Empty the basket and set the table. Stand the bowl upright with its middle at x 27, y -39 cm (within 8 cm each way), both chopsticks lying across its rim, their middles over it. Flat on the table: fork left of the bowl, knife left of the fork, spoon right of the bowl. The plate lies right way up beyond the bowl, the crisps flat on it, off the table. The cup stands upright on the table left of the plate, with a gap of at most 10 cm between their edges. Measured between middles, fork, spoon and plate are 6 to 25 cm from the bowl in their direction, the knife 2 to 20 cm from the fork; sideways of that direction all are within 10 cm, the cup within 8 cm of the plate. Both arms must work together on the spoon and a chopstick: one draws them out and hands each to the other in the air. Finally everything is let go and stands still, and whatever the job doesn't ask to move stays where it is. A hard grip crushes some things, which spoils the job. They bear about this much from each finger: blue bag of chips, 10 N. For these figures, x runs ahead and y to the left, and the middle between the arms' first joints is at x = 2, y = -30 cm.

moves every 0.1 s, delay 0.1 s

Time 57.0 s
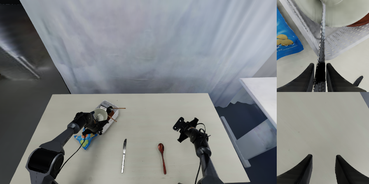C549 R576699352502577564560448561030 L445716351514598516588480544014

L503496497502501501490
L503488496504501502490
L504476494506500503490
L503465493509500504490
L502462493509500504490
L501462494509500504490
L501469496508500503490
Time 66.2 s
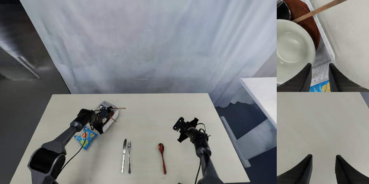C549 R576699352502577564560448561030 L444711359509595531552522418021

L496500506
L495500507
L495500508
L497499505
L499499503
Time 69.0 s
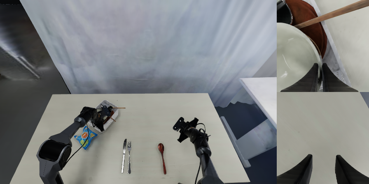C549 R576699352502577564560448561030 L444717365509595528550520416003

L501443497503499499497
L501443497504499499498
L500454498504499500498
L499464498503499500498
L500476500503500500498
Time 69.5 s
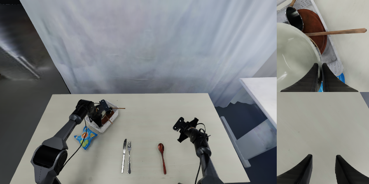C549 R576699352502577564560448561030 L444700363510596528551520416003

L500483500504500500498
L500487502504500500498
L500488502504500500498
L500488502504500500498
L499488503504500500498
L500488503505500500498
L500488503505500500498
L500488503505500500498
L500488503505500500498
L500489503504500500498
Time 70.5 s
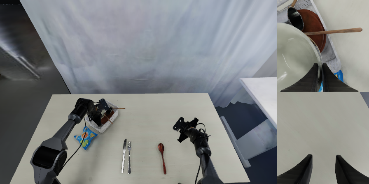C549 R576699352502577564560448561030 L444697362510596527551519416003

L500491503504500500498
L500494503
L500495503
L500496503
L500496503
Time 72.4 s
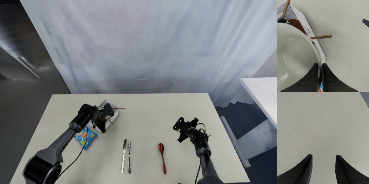C549 R576699352502577564560448561030 L454692351510594532545525414003

L525500465499504502498
L526501464499504502498
L524503465499504503498
L525506466499504503498
L526508466499504504498
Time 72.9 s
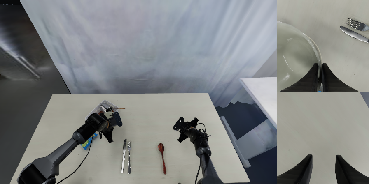C549 R576699352502577564560448561030 L467690338511594534538527412003

L524509469499504504498
L525511470499504504498
L526514472499504504498
L525515474499503504498
L526520476499503504498
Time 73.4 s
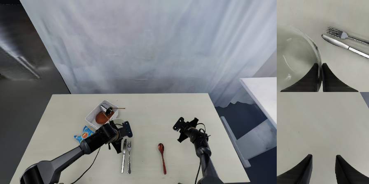C549 R576699352502577564560448561030 L480692327512593534531529410003

L528522478499503504498
L527521481499503504498
L529522482500503503498
L531520482501503503498
L530518483501503502498
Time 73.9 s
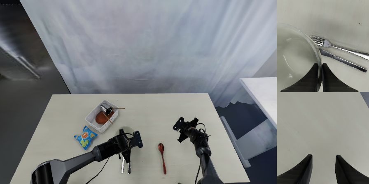C549 R576699352502577564560448561030 L492699318510594533526529408003

L530519483501503502498
L531520482501503503498
L529518483501503503498
L530519482501503503498
L531519482501503503498
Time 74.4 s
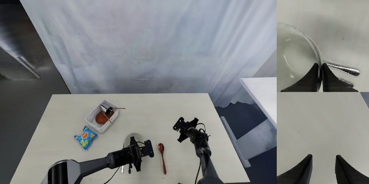C549 R576699352502577564560448561030 L505706311510594533522531407003

L528518483501503503498
L526520483501503503498
L526522483501503503498
L519524487501502503498
L512525492500501503498
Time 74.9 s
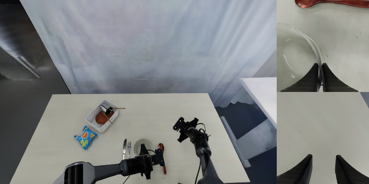C549 R576699352502577564560448561030 L518713304511594534517532407003

L505524497
L501523500
L499522501
L497523501
L495525500501500503498
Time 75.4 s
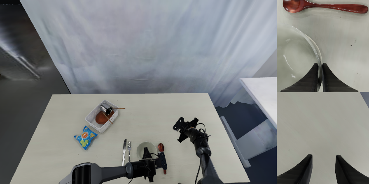C549 R576699352502577564560448561030 L522720303512594533517531407003

L495526500501500504498
R492499503500498498500 L495524500501500504498
R484499506500496497500 L495522499500501503498
R473499510500495495500 L494516499500501503520
R466497514501494494500 L494512499500500503520
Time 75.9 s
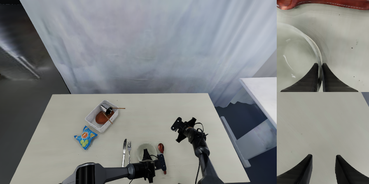C549 R572700352502578563557448563030 L522727303512593534517532407006

R468495515503495494500 L494509500500500504513
R467494517503494494500 L492504498500500504500
R465494518503494494500 L492499497500500504500
R461494518503493493500 L491495496500500504500
R473495513502496495500 L491496496500500505500
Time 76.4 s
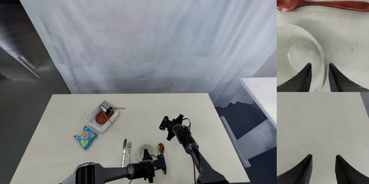C549 R557700357502577563544442569030 L523726303513593534517532407021

R473495512502496495500 L491492495500500505500
R470496513501495494500 L491489495499500505500
R463495515501494493500 L490485494499500504500
R473496512501496495500 L491491494499500504500
R473496512502496495500 L490491493499500505500
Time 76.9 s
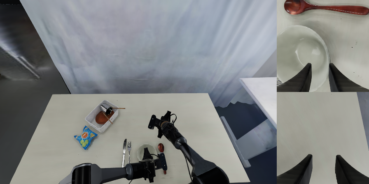C549 R542700361502576565532438572030 L522719303513592536517534407021

R470496513502495494500 L490489492498500505500
R463495515502494493500 L489486492498499504500
R473495511501495495500 L490491493498499504500
R473495511501496495500 L485494495497498503519
R470495513501495494500 L480495497497496502519
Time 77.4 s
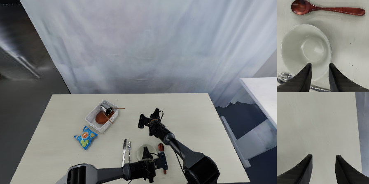C549 R528700365502575566520435573030 L521712302513592536517533407026

R464495515502494492500 L474494498496495502509
R473495511502495494500 L477500498497496503500
R473495511502495494500 L469503502496492501500
R471495513501495494500 L461504505494489499500
R464494516501493493500 L456502507493487497500
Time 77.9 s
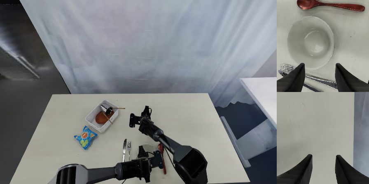C549 R515700370503574567509433574030 L514707301515593535523531408039

R474495511501495494500 L468503505495490498500
R474495510501495494500 L467503504495490498500
R472495511501495494500 L462502505494489497500
R466495514501494493500 L454501507493487495500
R475495509501495495500 L465503504494490497500
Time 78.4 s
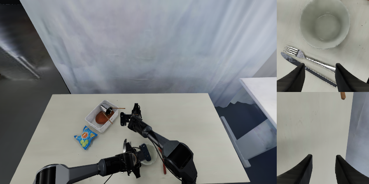C549 R501699374503573568496432573030 L501703305519593533538524411039

R478496508501497496500 L466503504494490497500
R477495510500498497500 L463502504494489496500
R472495512500498497500 L456501506493487495500
R480496507 L467503503494491498500
R482496506 L467503503494491498500
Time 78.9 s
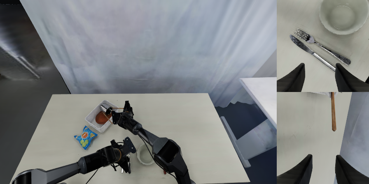C549 R489699378503572569487432572030 L487699308523592532554515417039

R483496507 L464502503494491497500
R482495508 L462502503493491497500
R486496506 L471504501494493498500
R490496504 L476505500494495499500
R493496503 L478506499494495499500
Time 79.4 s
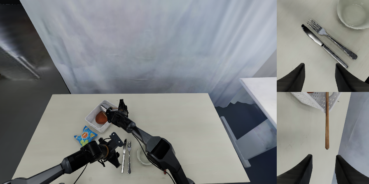C549 R482699381504572569486432572030 L475696311527591532565507424039

R494496502 L479507498495496500500
R495496502 L481508497495496500500
R496496501 L484508496495497501500
R497496501 L488509495495498501500
R499496500 L489509495495499502500
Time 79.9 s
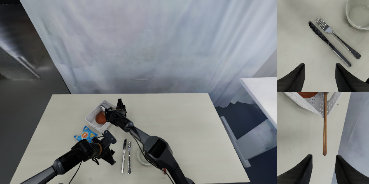C549 R479699382504572569486432572030 L469694312529590533569504428039

R500496500 L488510495494498502500
R500496500 L487509495494498502500
R500496500 L487509494494498502500
R500495499 L490510493494499502500
R500495499 L493511493495500502500
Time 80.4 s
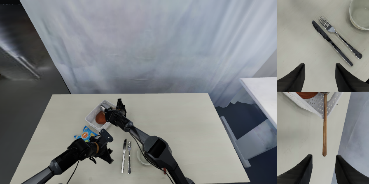C549 R479699382504572569486432572030 L466693313530589533572502430039

R500495499 L494511493495500503500
R500495500 L495511493495500503500
R500495500 L495511493495500503500
R500496500 L495511493495500503500
R500497500 L495511493495500503500
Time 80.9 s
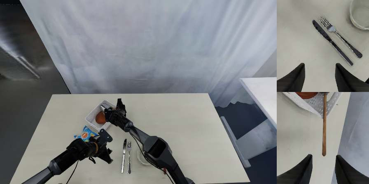C549 R479699382504572569486432572030 L466693313530590533572501430039

R500497500 L495511493495500503500
R501497500 L495511493495500503500
L496509494496500502500
L498506496497500501500
L500504498
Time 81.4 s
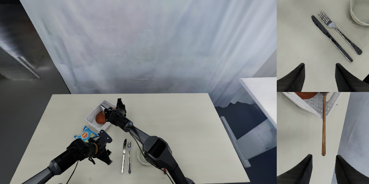C549 R479699382504572569486432572030 L465695311529591530572500430039

R500498500 L500503499
L500503500
R500498500 L500503500
L500503500
L500503500
L500503499
L500502500
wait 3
R501504504501499500500
R502509508
